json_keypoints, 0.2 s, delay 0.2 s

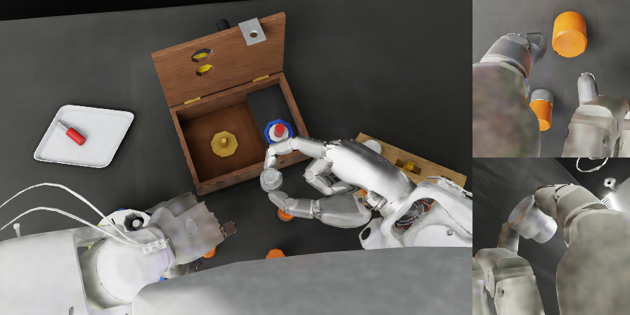R 348 -25 229, -1 95 -31, -100 0 5, 25, tips -46 -81 195, -45 -113 195, -22 -77 97, -3 -81 92, 17 -86 82. L 297 77 52, 0 0 -100, 71 -70 0, 38, tips -46 78 196, -44 125 196, -17 81 98, 1 83 91, 21 85 83. Camera 196 38 899, 27 -3 -96, -10 -99 0
{"right": {"points": [349.6, -138.7, 266.5, 370.8, -24.8, 228.0, 325.6, -24.6, 230.2], "thumb": [-46.2, -81.1, 194.9], "index": [-44.8, -113.1, 195.1], "middle": [-22.0, -77.0, 96.6], "ring": [-2.7, -80.8, 91.5], "little": [17.0, -86.2, 82.5]}, "left": {"points": [297.3, 76.9, 172.0, 318.0, 56.6, 52.0, 276.9, 97.3, 52.0], "thumb": [-45.8, 78.2, 196.1], "index": [-43.9, 124.5, 196.1], "middle": [-17.5, 80.6, 98.2], "ring": [1.0, 82.6, 91.3], "little": [21.3, 84.9, 83.4]}}

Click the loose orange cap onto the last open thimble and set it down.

{"right": {"points": [349.4, -138.6, 266.4, 357.9, -24.6, 228.5, 337.9, -24.5, 229.5], "thumb": [-46.3, -81.0, 195.0], "index": [-44.8, -113.0, 195.0], "ring": [-2.8, -80.8, 91.4]}, "left": {"points": [298.7, 75.9, 154.1, 320.7, 54.5, 34.2, 277.5, 97.4, 34.1], "thumb": [-45.5, 78.9, 195.9], "index": [-43.6, 123.6, 195.9], "middle": [-17.5, 80.6, 98.1]}}
